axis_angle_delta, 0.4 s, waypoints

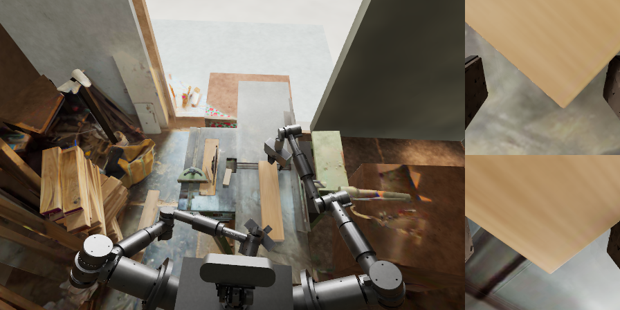R 659 -187 28, 6 -6 -100, 69 73 0, 78. L 247 -125 32, 21 -21 -96, -69 -72 1, 68. Camera -92 12 1253, 54 3 -84, 7 -100 1

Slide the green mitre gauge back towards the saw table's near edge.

right position: -0.2 -0.7 4.5; rotation: 0.47 0.43 -0.77 1.0; gripper: 7.8
left position: 0.4 0.6 4.4; rotation: 0.07 0.04 1.00 1.0; gripper: 6.7
